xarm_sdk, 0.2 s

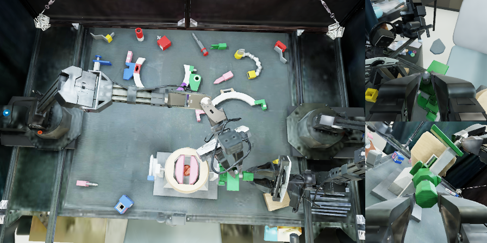R -171 -212 121, 3 100 0, 77 -2 64, 28. L -173 -153 214, -78 -44 -44, -49 87 0, 12. Camera -254 -10 1008, 27 1 -96, 4 -100 0
right.set_servo_cartesian([-171.5, -211.5, 121.2, 90.2, -50.1, 178.1])
right.set_gripper_position(400)
left.set_servo_cartesian([-173.0, -153.0, 214.3, -179.7, -63.6, -151.0])
left.set_gripper_position(167)

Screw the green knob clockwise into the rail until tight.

right.set_servo_cartesian([-170.8, -210.2, 122.5, 88.9, -68.3, 179.7])
right.set_gripper_position(0)
left.set_servo_cartesian([-171.1, -154.2, 213.5, -179.5, -63.5, -151.2])
left.set_gripper_position(0)
